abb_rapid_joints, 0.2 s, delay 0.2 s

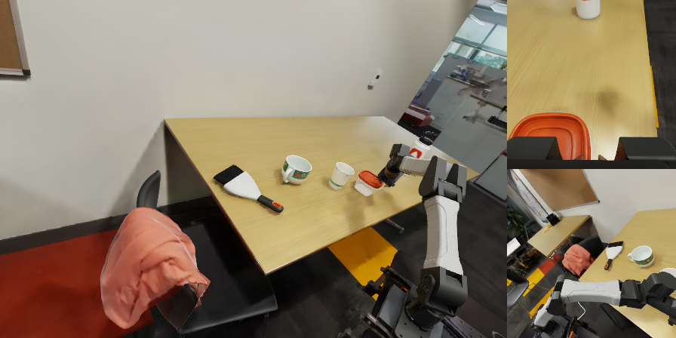R joints -60 152 124 -13 25 24, 592 277 95, 81 -2 -58, -7 -100 -5, 17. Camera -640 215 645, 71 43 -55, 65 -70 29
MoveAbsJ [-60.0,152.1,124.4,-12.7,25.1,23.7], vmax, fine, tool0;
g_MoveTo 17.1;

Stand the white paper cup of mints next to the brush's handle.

MoveAbsJ [-56.7,141.0,112.1,-9.0,29.5,23.0], vmax, fine, tool0;
g_MoveTo 32.1;
